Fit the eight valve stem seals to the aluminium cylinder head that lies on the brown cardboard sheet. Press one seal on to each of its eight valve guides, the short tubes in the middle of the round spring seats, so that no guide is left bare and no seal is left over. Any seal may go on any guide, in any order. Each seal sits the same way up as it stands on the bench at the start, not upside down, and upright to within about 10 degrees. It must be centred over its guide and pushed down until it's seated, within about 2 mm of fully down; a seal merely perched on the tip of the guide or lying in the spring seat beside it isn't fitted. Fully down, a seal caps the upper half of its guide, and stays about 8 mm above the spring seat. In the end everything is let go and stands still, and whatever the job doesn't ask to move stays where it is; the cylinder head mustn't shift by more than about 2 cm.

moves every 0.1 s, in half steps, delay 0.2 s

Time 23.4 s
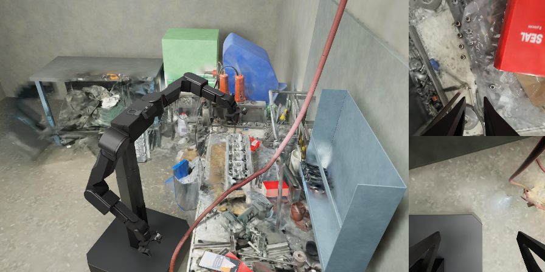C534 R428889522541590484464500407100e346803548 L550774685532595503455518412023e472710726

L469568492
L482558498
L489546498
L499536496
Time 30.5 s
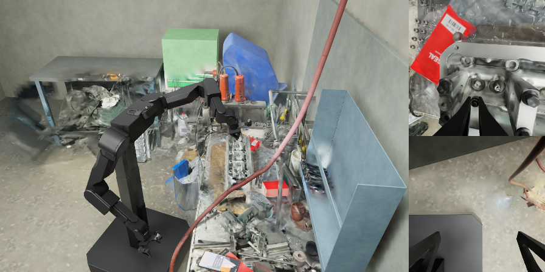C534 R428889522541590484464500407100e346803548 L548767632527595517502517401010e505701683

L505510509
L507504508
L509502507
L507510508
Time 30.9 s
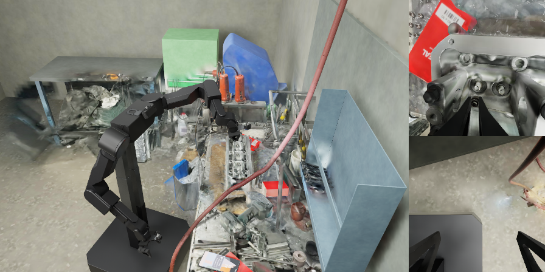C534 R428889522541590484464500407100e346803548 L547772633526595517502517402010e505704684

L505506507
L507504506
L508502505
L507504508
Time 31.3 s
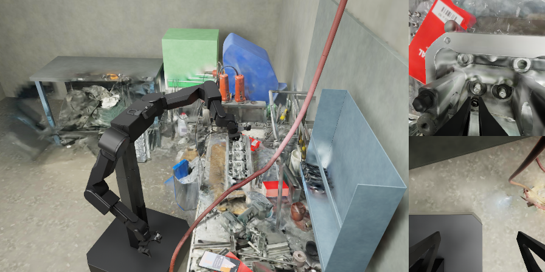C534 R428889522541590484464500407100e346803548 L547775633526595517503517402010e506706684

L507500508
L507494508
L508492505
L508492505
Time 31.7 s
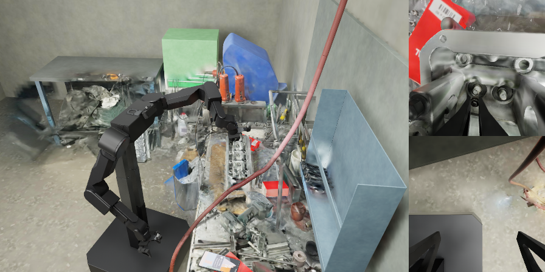C534 R428889522541590484464500407100e346803548 L547776633526595517503517402010e506707684

L508492505
L508492505
L507494506
L504496505
L503496501
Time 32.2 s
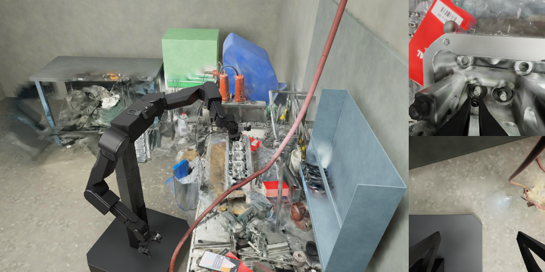C534 R428889522541590484464500407100e346803548 L548776633527595517503516401010e506707684

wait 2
L500502500
L500506500
L498510501
L499510503
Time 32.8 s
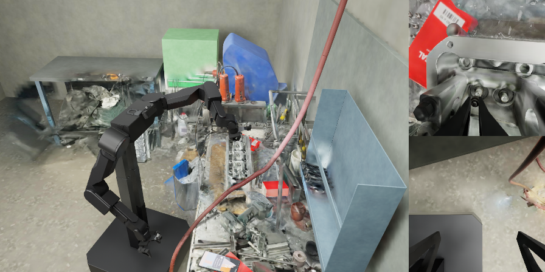C534 R428889522541590484464500407100e346803548 L548776634527595517504516401010e506707685

L501508502
L499508503
L496510501
L496508501
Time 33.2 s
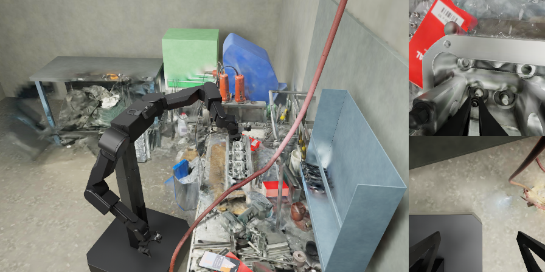C534 R428889522541590484464500407100e346803548 L549777634527595517504516401010e506708685

L496508501
L498508501
L498508501
L496506501
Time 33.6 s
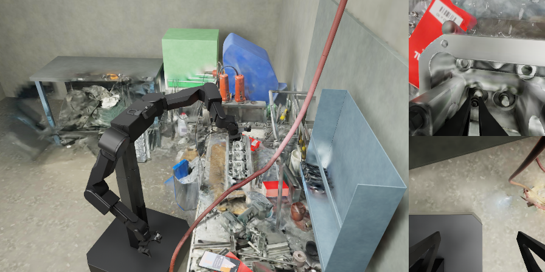C534 R428889522541590484464500407100e346803548 L549778634528595516504516401010e506709685

L497506503
L496506501
L496506501
L496504501
L498504501
L498504501
hold
L498498501
L498492501
L498488501503500501500
L501482502
L500484500
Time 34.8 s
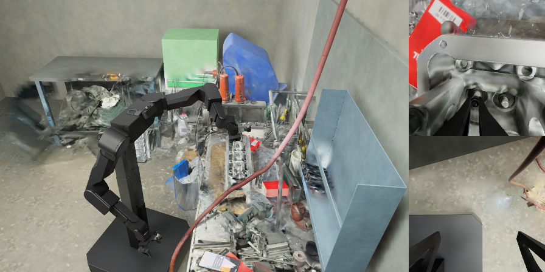C534 R428889522541590484464500407100e346803548 L549778634528595516504516401010e506709685

L504484499
L504486499
L504486499
L504484499
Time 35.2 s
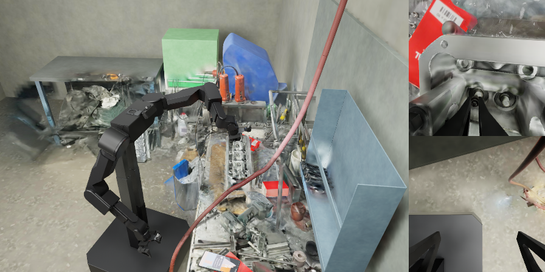C534 R428889522541590484464500407100e346803548 L549778634527595517503517402010e506708684

L504486499
L504486499
L506486498
L506486498
L503490497
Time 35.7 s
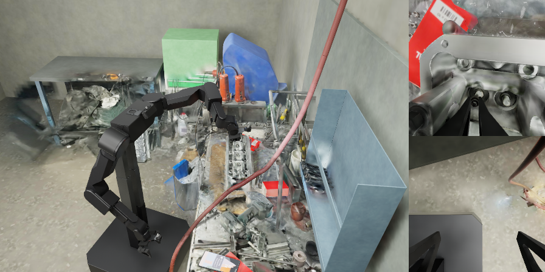C534 R428889522541590484464500407100e346803548 L549778634527595518503518402010e506708684

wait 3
L498500501
L497500503
L496502506
L497502508
L496502506
L496502506
L498502505
L498502505
L498502505
L498502505
L498502505
L498502505
L500500504
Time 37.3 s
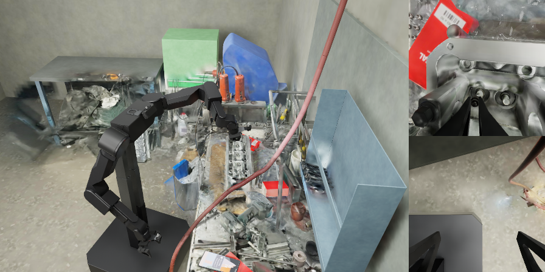C534 R428889522541590484464500407100e346803548 L549776634528594518503517402010e506707685

L498502507
L497502510
L497504510
L498504511
L500504511
L500506511
L499504509
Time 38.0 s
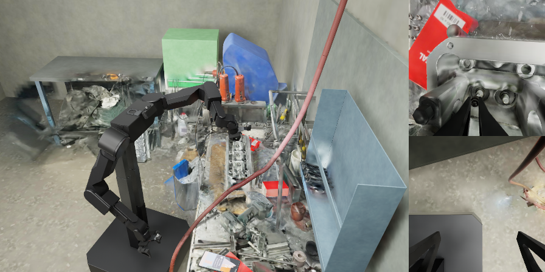C534 R428889522541590484464500407100e346803548 L549776634529594517503517401010e506707685

L499504509
L499504509
L499504509
L499504509
L499504509
L498506505504498500500
L497508503507498502500
L496512501507498502500
L496516501
L496518500
L496520500
L494522500
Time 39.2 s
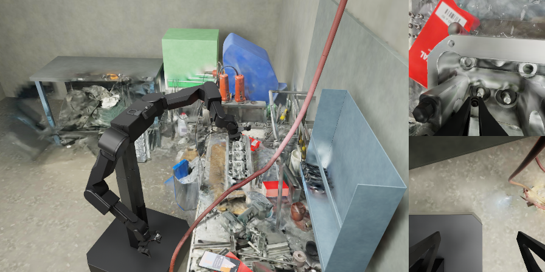C534 R428889522541590484464500407100e346803548 L548776634528594518504518402010e506707684

L492524501
L494524500
L494526500
L494524500
L494522500
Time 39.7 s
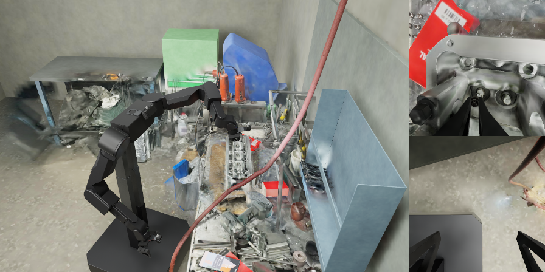C534 R428889522541590484464500407100e346803548 L548777634529594518504518402010e506707684

L494520500
L494520500
L494520502
L494518502
L494518502
L496518501
L496516501
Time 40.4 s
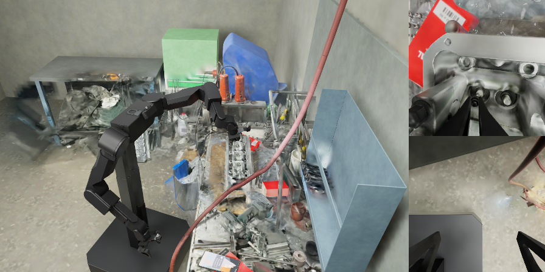C534 R428889522541590484464500407100e346803548 L548778634529594519504518402010e506708684

L496514501
L496514501
L496508501
L498504501
L499498503
L499494503
L501494504
L504494505
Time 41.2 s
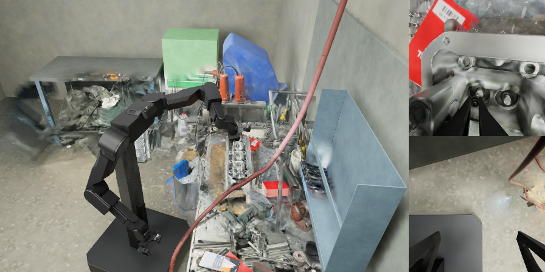C534 R428889522541590484464500407100e346803548 L548778634528594519504519402010e506708684

L504494505
L504494505
L504494505
L504494505
L504494505
L506494504
L506494504
L504494505
L504490505
L506486504
L509488507
L512488508
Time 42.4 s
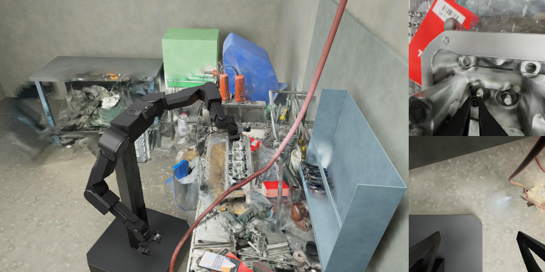C534 R428889522541590484464500407100e346803548 L548778634528594520503520402010e506707684

L512488508
L512488508
L512488508
L512490508
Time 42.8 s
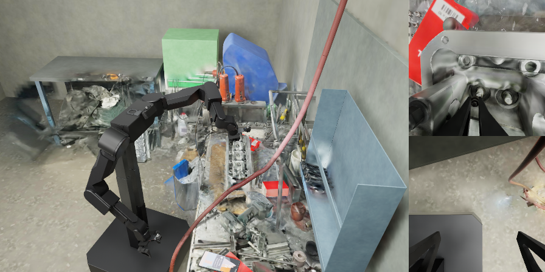C534 R428889522541590484464500407100e346803548 L548778634527594520502520402010e506707683

L512488508
L510490509
L510490509
L510488509
L510486509
L510482509
L515482511
L520482512
L520482512
L518482512499496496500
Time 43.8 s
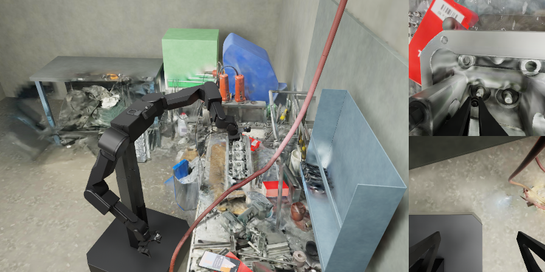C534 R428889522541590484464500407100e346803548 L548778634526594520501520402010e506707683

L518484512500494496500
L518482512500494494500
L518482512500496494500
L518484512499496496500
L516484513499494496500
L518482512500494494500
L521482511500496494500
L523484510500496496500
L523482510500494496500
L523480510500494494500
